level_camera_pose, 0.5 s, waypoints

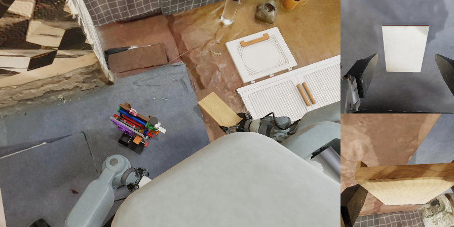R 249 1089 294, -48 79 38, -77 -16 -62, 95. L -116 1166 35, 21 97 -12, 50 0 86, 72. Camera 1202, 0 96 29, 100 0 0
R562772323452579538423484438095 L471792259521597488550500586072

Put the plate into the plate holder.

R557761320453586521415463461083 L473798257521597488550500587072
